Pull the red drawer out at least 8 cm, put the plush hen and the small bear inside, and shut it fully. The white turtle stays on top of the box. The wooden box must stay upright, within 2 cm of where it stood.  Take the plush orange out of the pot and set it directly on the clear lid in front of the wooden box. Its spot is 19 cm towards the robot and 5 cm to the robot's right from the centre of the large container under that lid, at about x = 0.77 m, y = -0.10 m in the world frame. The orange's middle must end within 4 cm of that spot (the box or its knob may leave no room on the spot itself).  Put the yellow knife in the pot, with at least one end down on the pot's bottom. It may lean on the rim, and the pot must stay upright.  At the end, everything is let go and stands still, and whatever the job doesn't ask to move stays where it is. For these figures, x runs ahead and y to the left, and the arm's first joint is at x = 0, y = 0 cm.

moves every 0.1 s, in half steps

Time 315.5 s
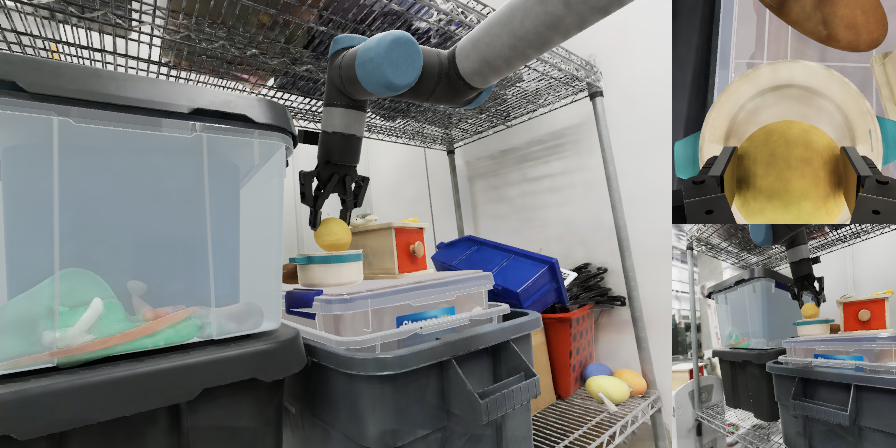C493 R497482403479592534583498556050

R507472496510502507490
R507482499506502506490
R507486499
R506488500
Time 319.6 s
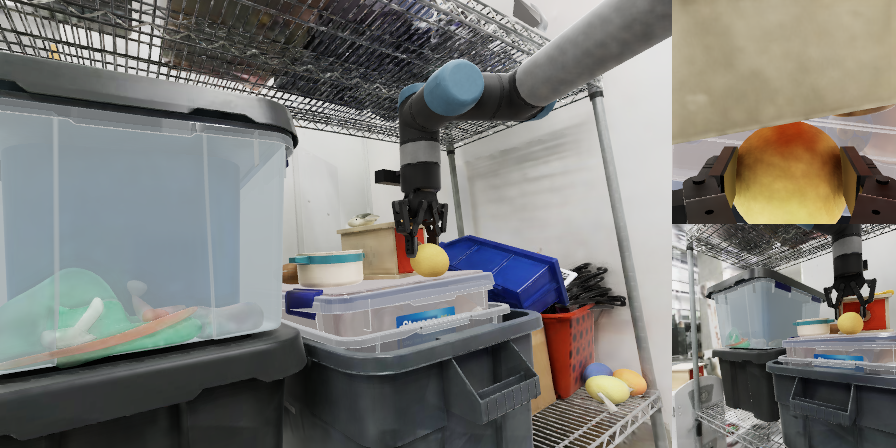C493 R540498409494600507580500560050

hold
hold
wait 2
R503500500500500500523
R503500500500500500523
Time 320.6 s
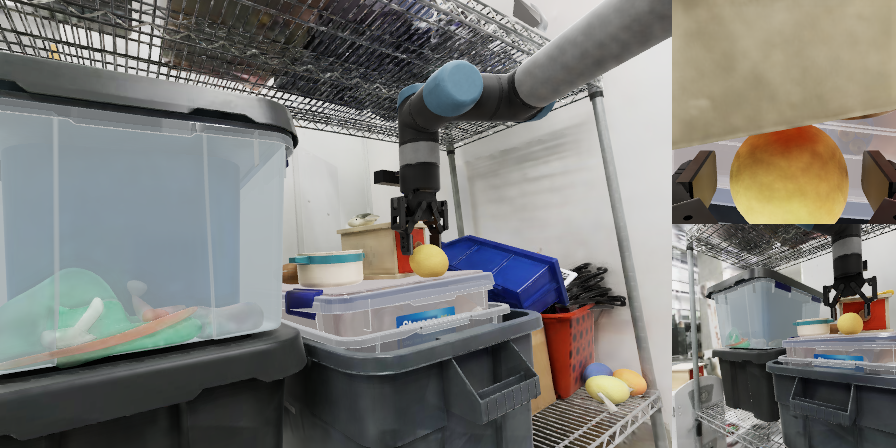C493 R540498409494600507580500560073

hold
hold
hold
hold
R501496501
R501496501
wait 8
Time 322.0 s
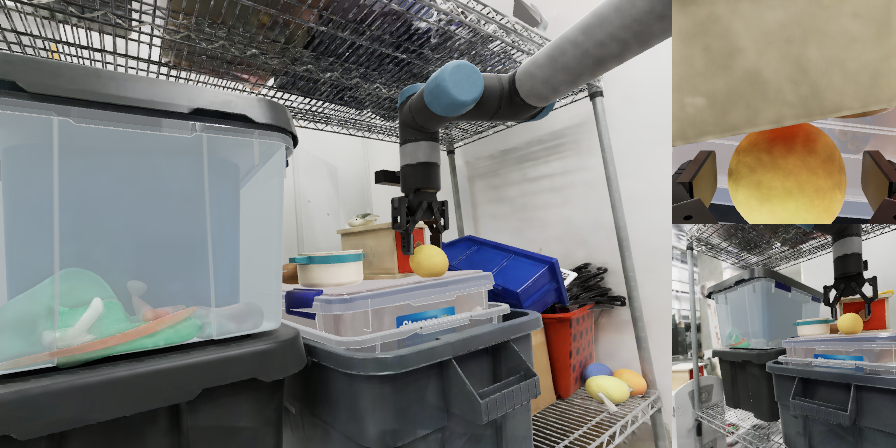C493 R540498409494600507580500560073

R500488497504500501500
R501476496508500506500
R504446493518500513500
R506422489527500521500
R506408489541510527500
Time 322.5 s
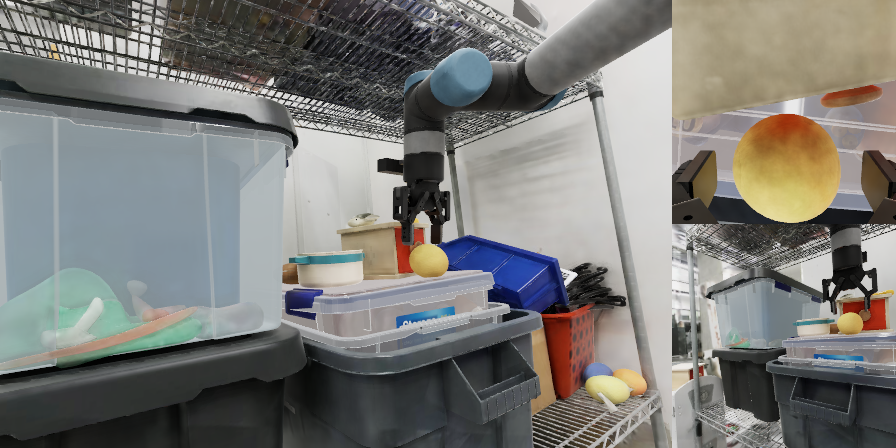C493 R540494408491599512580500560073

R504402490551522532500
R499402499559534535500
R494402503565544537500
R487412513559558532500
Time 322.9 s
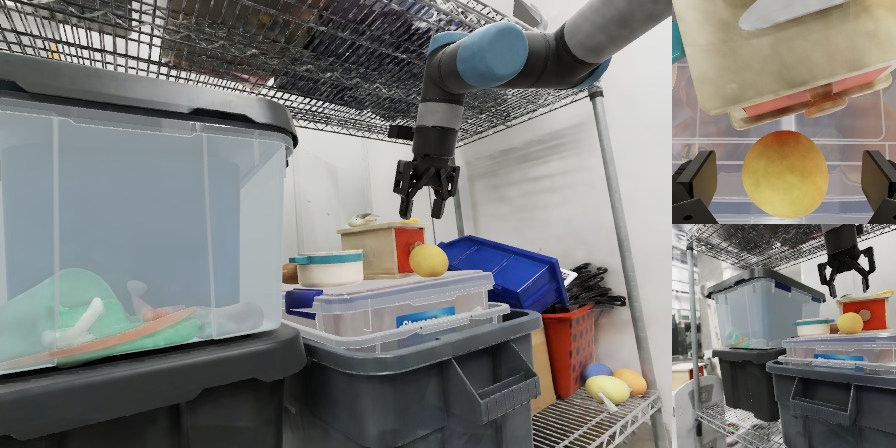C493 R540480408480590538587498550073

R483422520552568527500
R477436525541580519500
R471448531532588513500
R469458536527594510500
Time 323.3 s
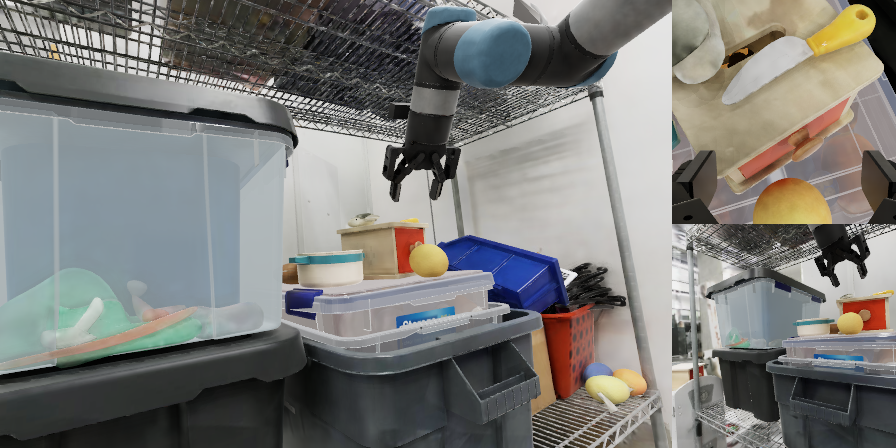C493 R539471411489580559598499520073

R466466542523598509500
R466474548521600507500
R467480549521600507500
R470492561517600500500
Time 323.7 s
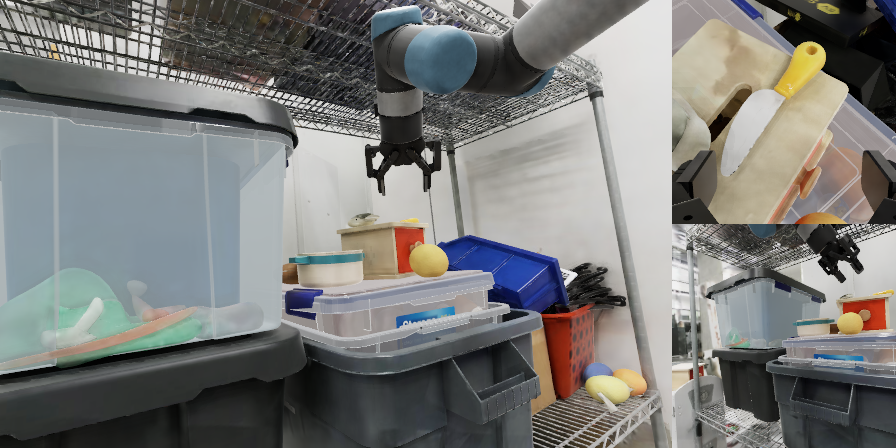C493 R536466417513574566598502479073

R474500570514598494500
R479512573509590492500
R487520572506582489500
R491524559504568490500
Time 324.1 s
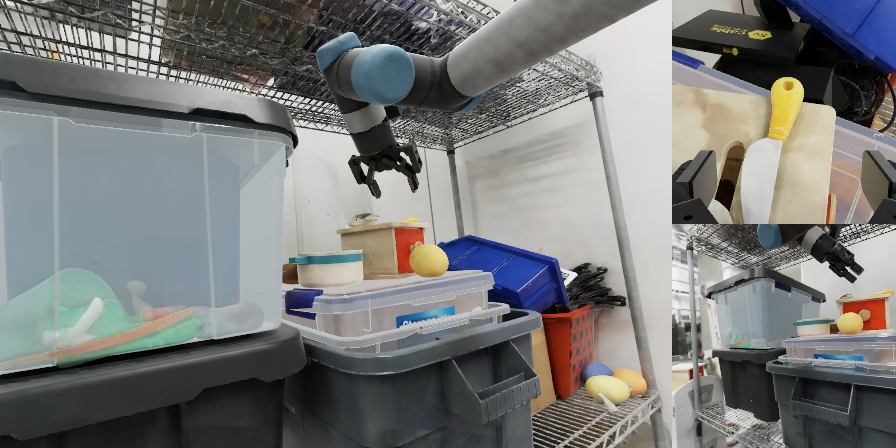C493 R534465426539571559582502443073

R492526549503554492500
R494524537501540493500
R494522525500528494500
R494520517499518496500
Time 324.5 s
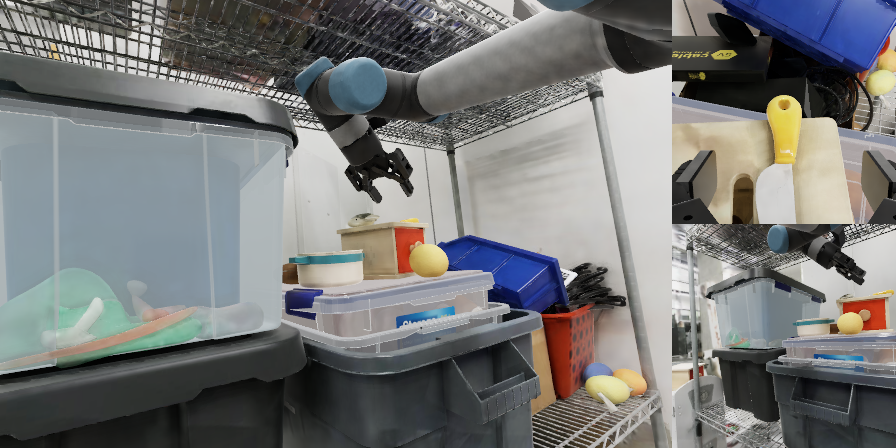C493 R534466430552568551570501428073

R494518508500510497500
R494518506
R493518504
R493516501
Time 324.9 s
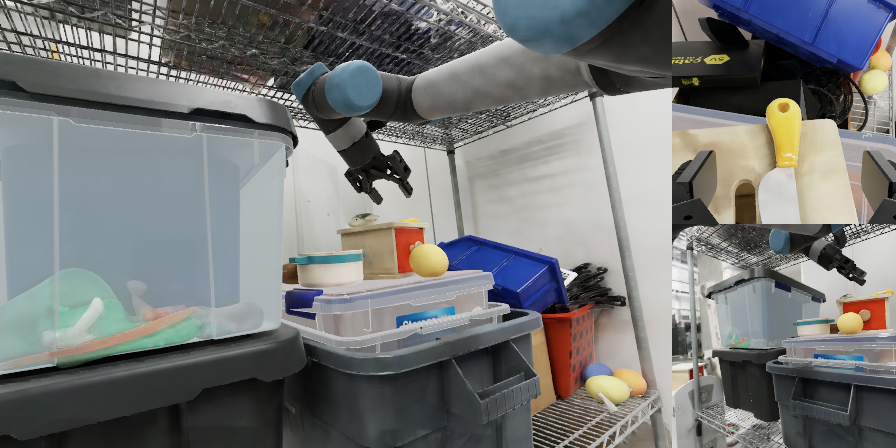C493 R534467431554568550567501426073

R493514501
R494512500
R497508500
R499504501
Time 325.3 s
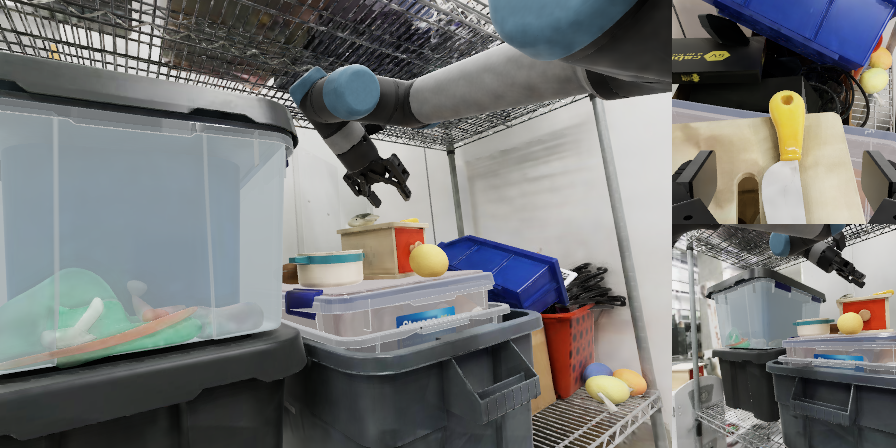C493 R533468431554568550567500426073

hold
hold
hold
hold
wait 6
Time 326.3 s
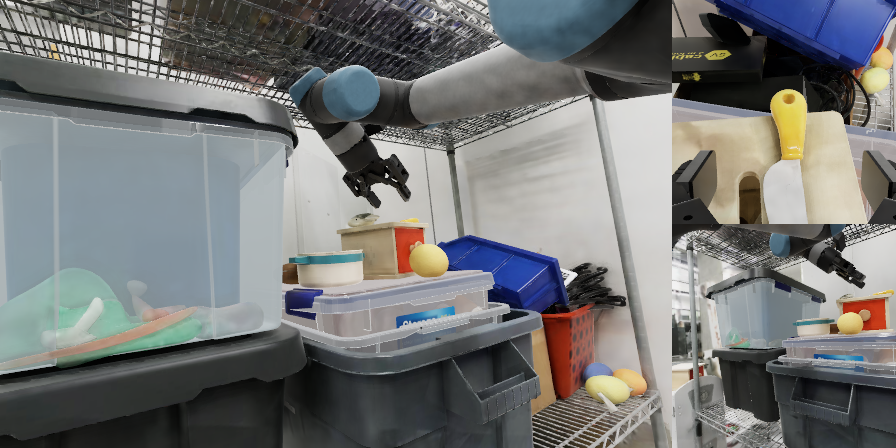C493 R533468431554568550568500426073

hold
hold
R507508504499500501469
R514516509497502503469
R522526517496502504469
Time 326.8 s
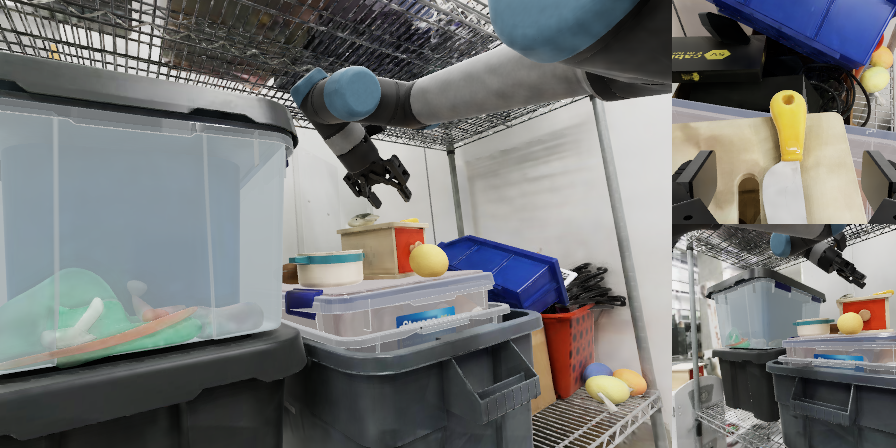C493 R533469432554568549567500426073

R529536521494502506490
R531540526496502504482
R532542527
R527538524
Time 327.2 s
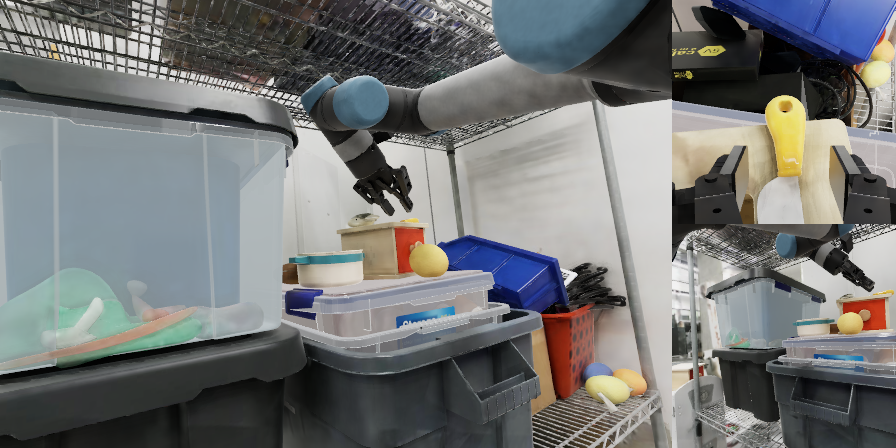C493 R537473435553570548567500426042

R522534520
R515526513
R508518509
R504512504
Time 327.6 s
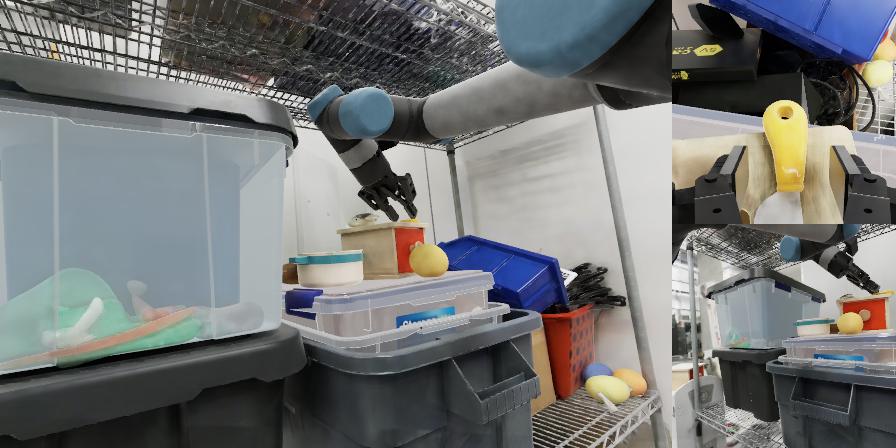C493 R539476436553570547567500425042

R503506503
R501506501
R501506501
R500506500
hold
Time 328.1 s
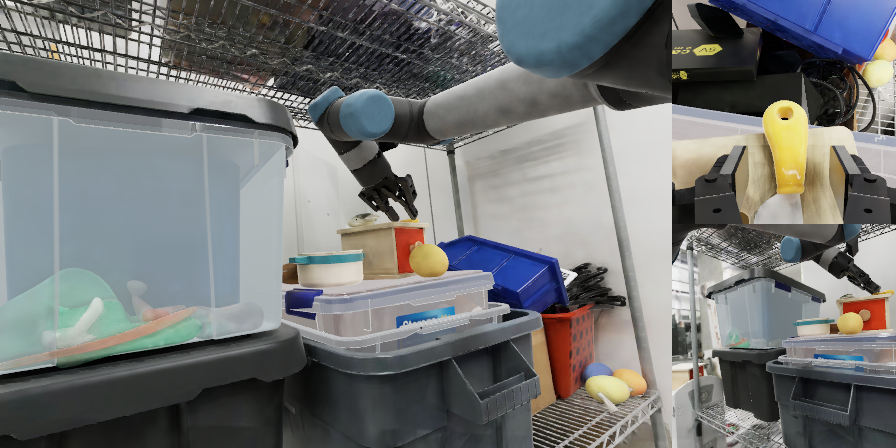C493 R539476437553570547567500425042

hold
hold
hold
hold
hold
R500496500
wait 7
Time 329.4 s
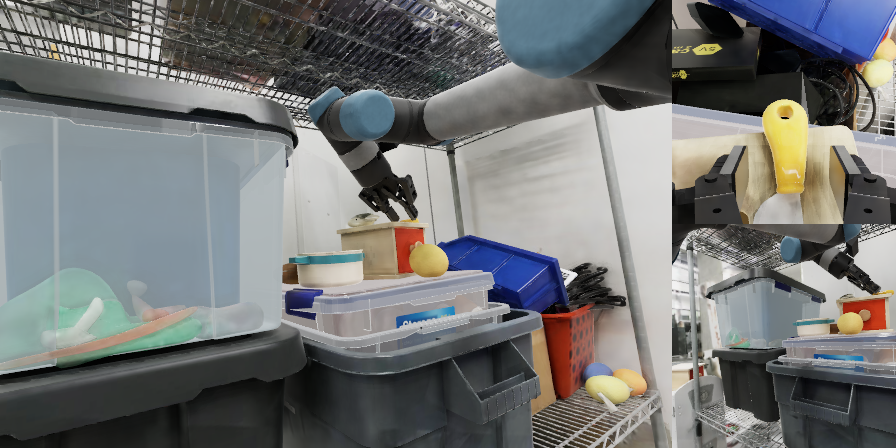C493 R539476437553570547567500425042

hold
hold
R500502500500500500460
R500502500500500500460
R500502500500500500460
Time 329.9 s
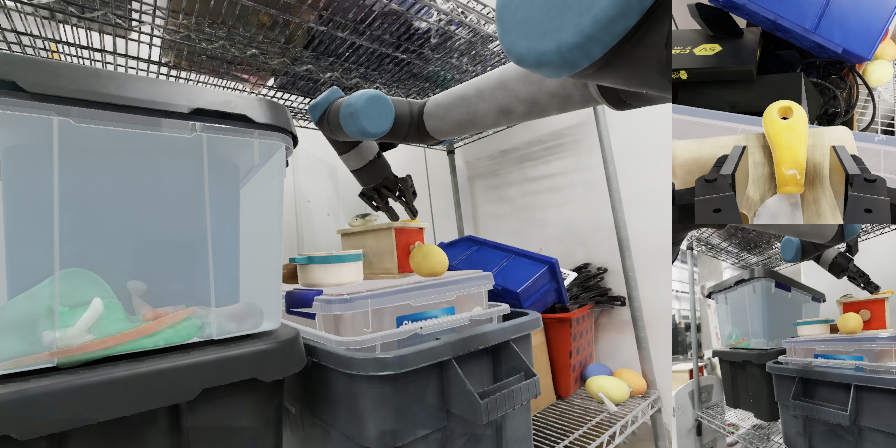C493 R539476437553570547567500425035

hold
R500502500499500501471
R500500500499500501484
R500500500499500501485
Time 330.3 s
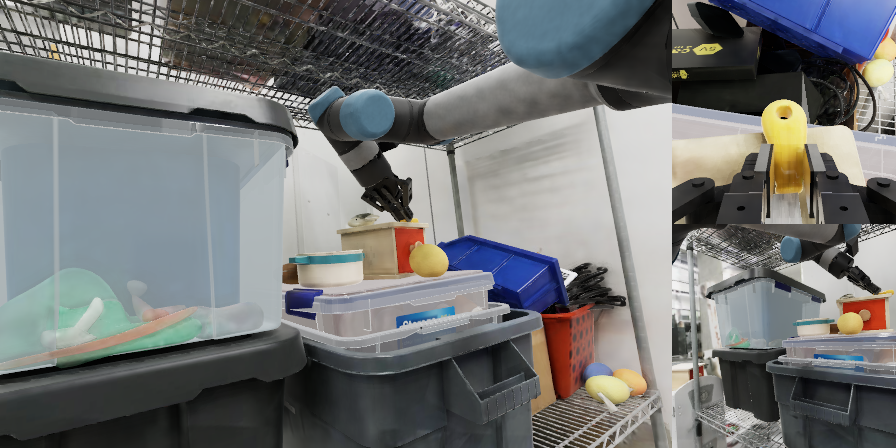C493 R539476437553571547567500425015

R500502500500500500485
hold
hold
hold
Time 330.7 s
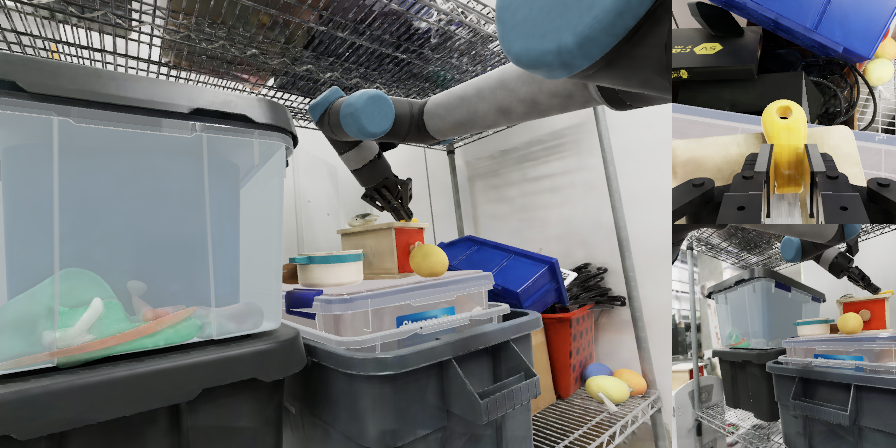C493 R539476437553571547567500425015

hold
R504488496
R507476493
R511460489
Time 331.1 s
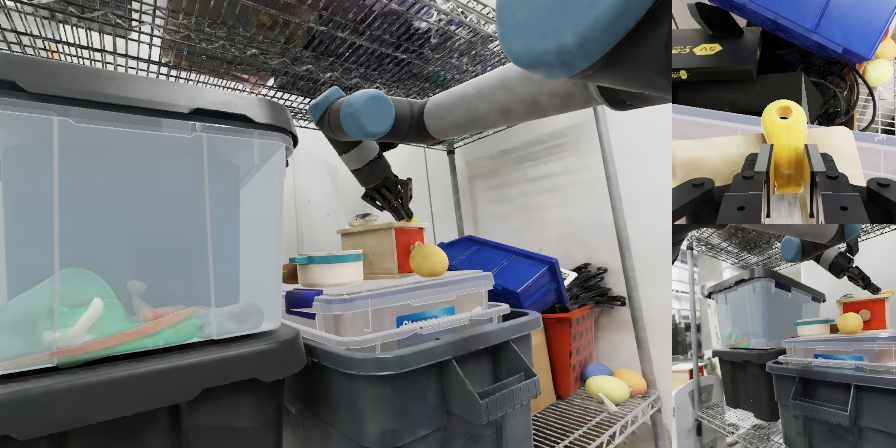C493 R539476437553571547567500425015

R514444486
R514442486
R513444487
R509454489
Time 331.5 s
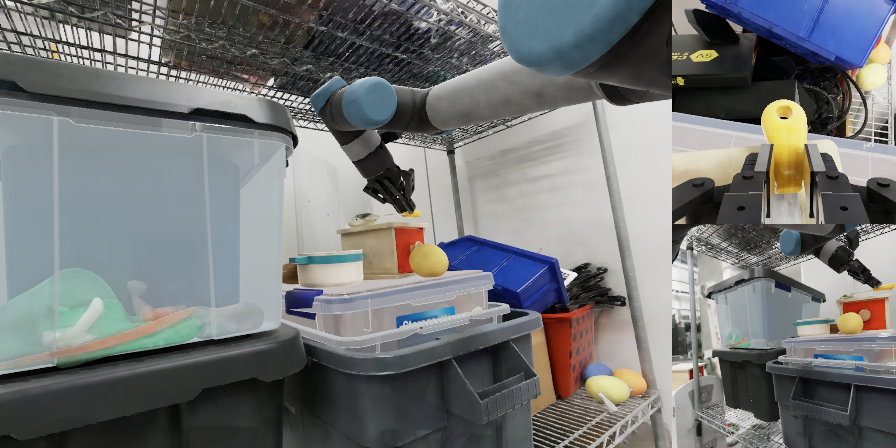C493 R541472436553571547567499425015

R506466492
R503474494
R503478494
R501482496
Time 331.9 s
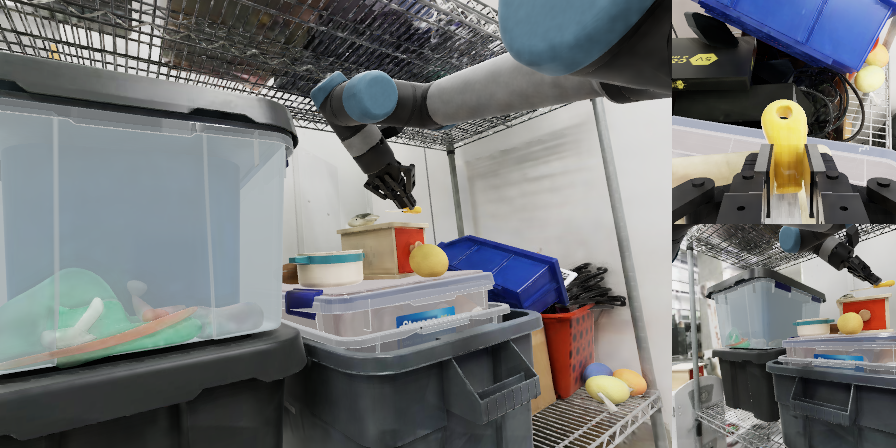C493 R541470435553571547567499425015

R503482497
R503484497
R501488499
R501492499
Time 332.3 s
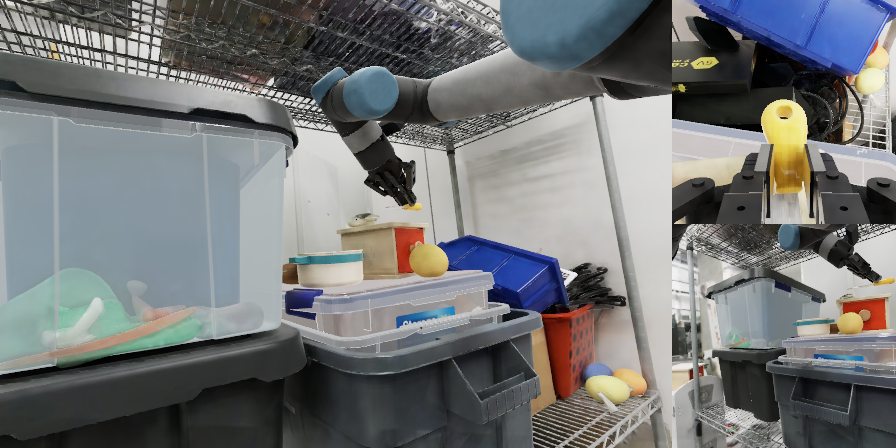C493 R541468435553571547567500425015

hold
hold
hold
R500504500
R500504500
R500504500
R499504501
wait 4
R499504501
R499506501
R499506501
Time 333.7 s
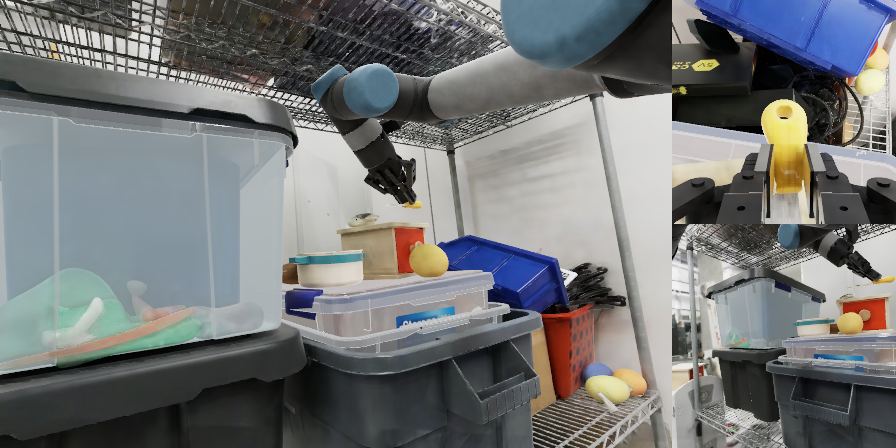C493 R542467435553571547567500425015

R500504500
hold
hold
hold
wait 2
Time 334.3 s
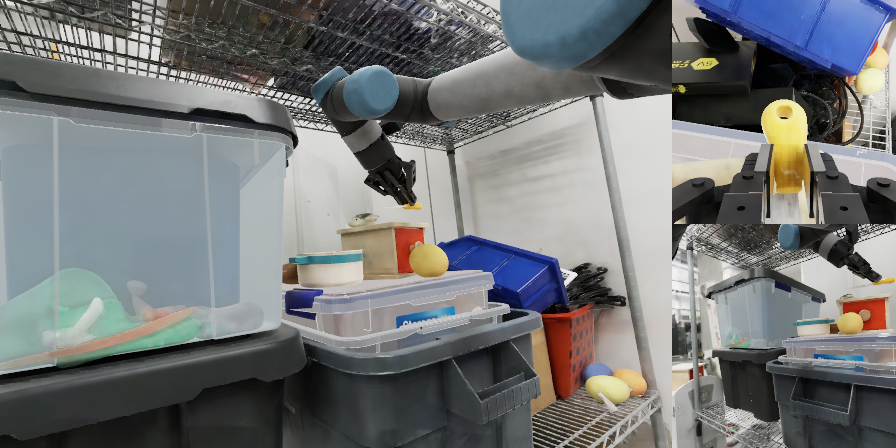C493 R542468435553571547567500425015

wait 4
R500496500
R493496490499498501490
R487494481499494501490
R468494456494488503490
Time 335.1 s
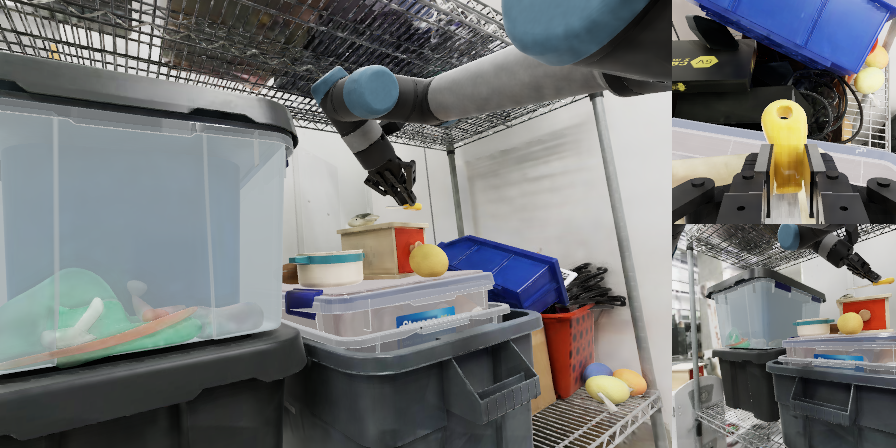C493 R541468434553571547567500426015

R450492434491482503490
R425492400487474504490
R405490375484466504490
R387498362480460505490
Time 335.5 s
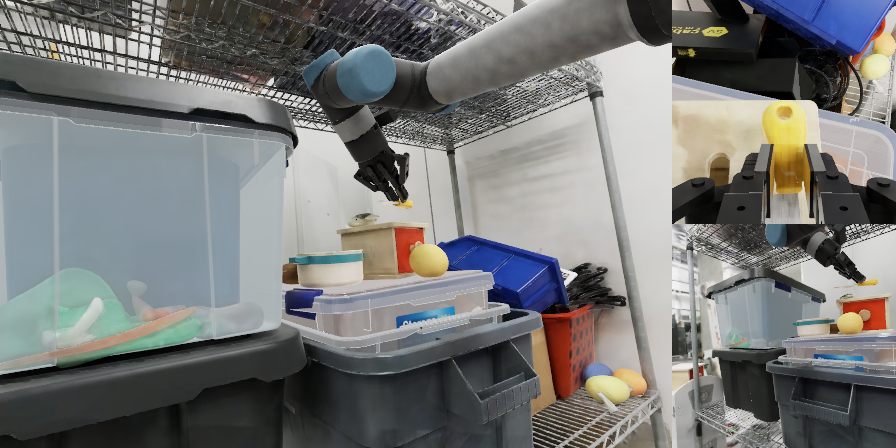C493 R534467424547574549574497433015

R373506356479454507490
R360530380472442514490
R352554407467430518490
R351574436463424522490
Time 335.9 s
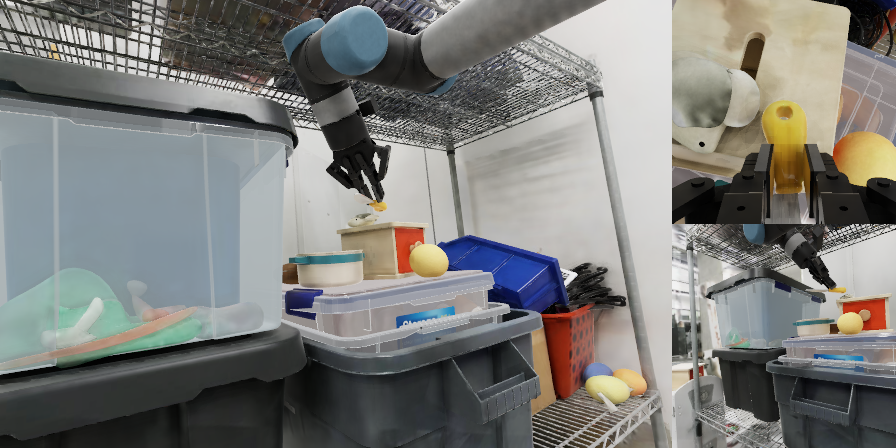C493 R520469411535580549585495448015

R353586459462422524490
R374584475464430521490
R397580483469442519490
R422580489467460515490
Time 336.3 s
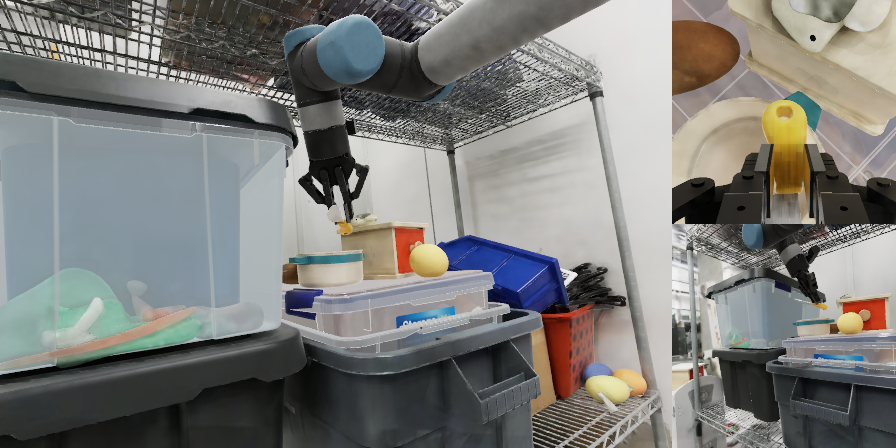C493 R503479405511590542598498479015

R443578494465474512490
R463576497459486510490
R476578498457494508490
R483576500458498505490
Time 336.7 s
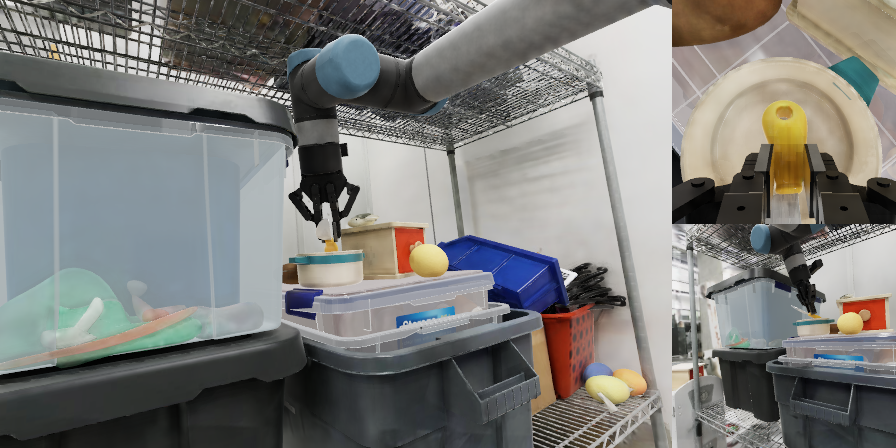C493 R497487405504595531599500488015

R489576500458500505490
R492564500465500504490
R494556500470500504490
R497540500480500503490
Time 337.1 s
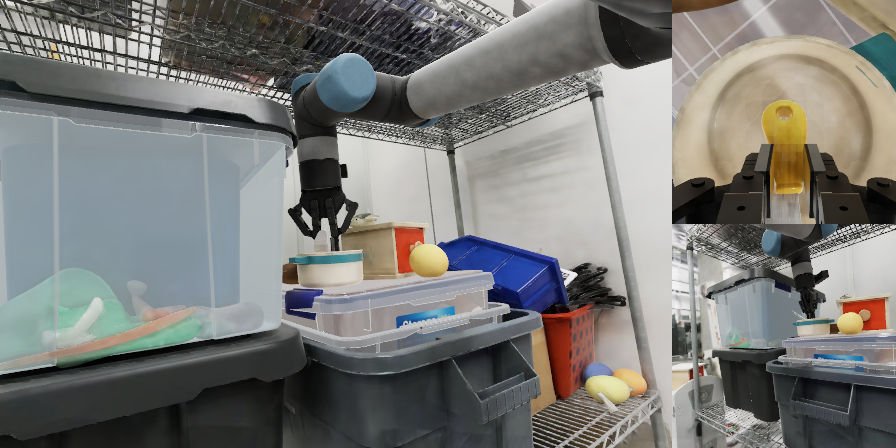C493 R496494404502599515599500488015

R499528501487500501490
R500518503493500501490
R500514503
R500510503
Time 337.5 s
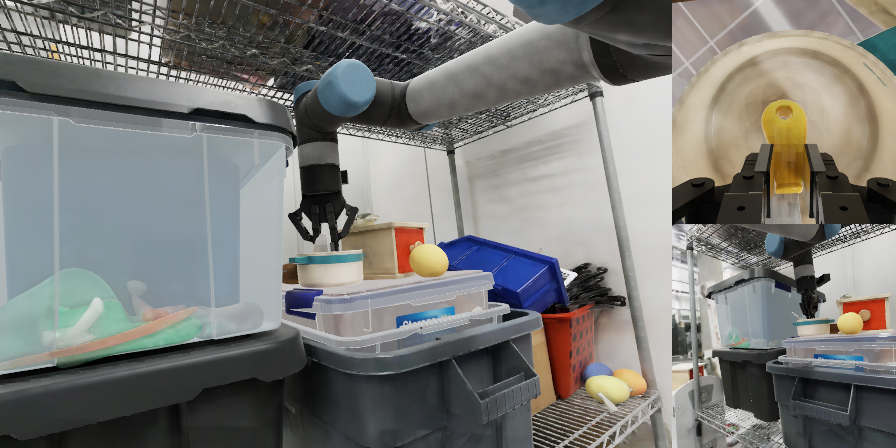C493 R496497404501599510599500488015

R500510503
R500508503
R500506503
R501504501
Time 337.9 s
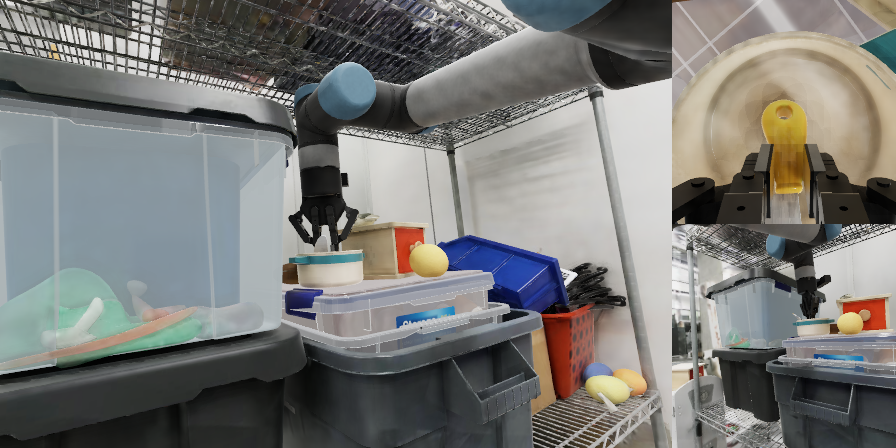C493 R496498404501600510599500488015

hold
hold
hold
hold
R499498499500500500529
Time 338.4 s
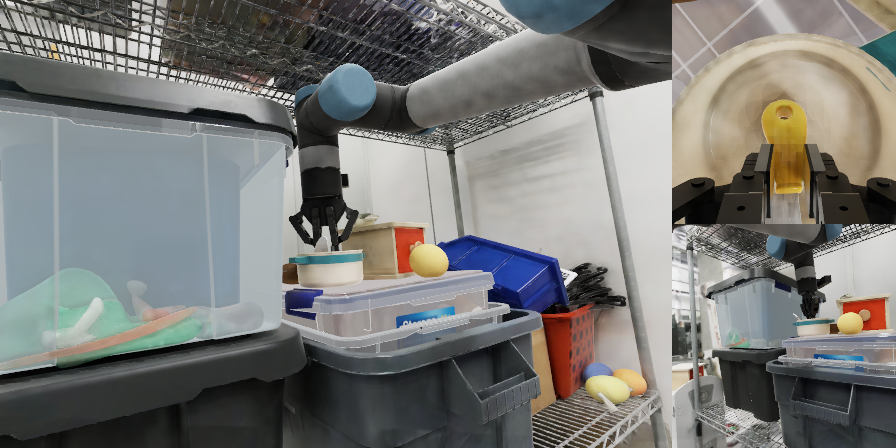C493 R496498405501600510599500488015

R499498499500500500529
R499498499500500500529
R499498499500500500529
R499498499500500500522
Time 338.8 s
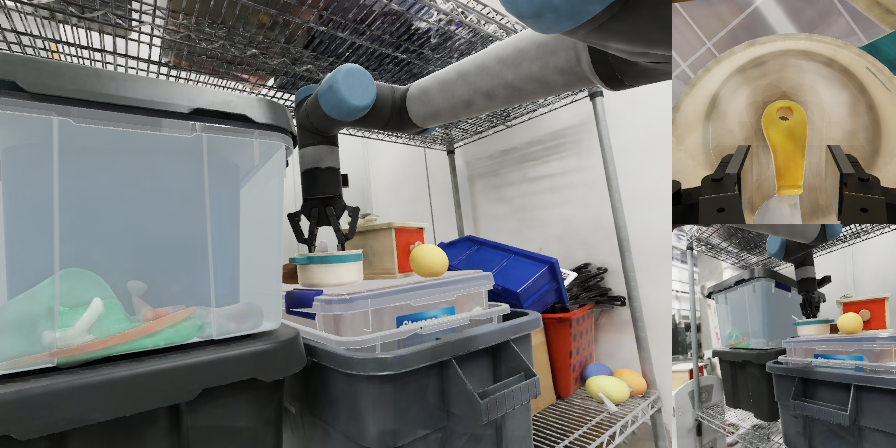C493 R496498405501600510599500488041

R499498499500500500506
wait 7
R501490501507500499500
R503480500513500499500
R507452501530500496500
